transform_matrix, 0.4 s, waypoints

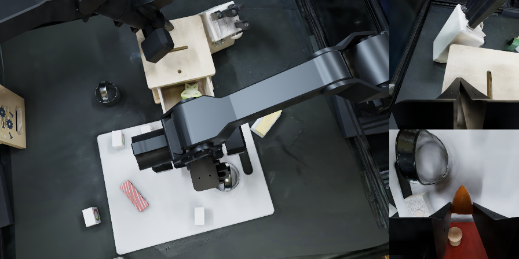R -17 -43 52, -1 -2 -100, 2 100 -2, 25. L 257 -48 123, 4 -61 -79, -99 -12 4, 0. Camera -119 -11 704, 23 -6 -97, -25 -97 0
right matrix: -1.000 0.015 -0.008 -0.017 0.015 1.000 -0.022 -0.043 0.008 -0.022 -1.000 0.052; gripper: 0.025
left matrix: 0.120 -0.992 0.040 0.257 -0.784 -0.119 -0.610 -0.048 0.609 0.042 -0.792 0.123; gripper: 0.000

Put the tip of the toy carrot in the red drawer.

right matrix: -0.999 -0.010 -0.048 -0.001 -0.008 0.999 -0.050 -0.043 0.048 -0.050 -0.998 0.125; gripper: 0.015
left matrix: 0.122 -0.992 0.024 0.254 -0.794 -0.111 -0.597 -0.048 0.595 0.054 -0.802 0.115
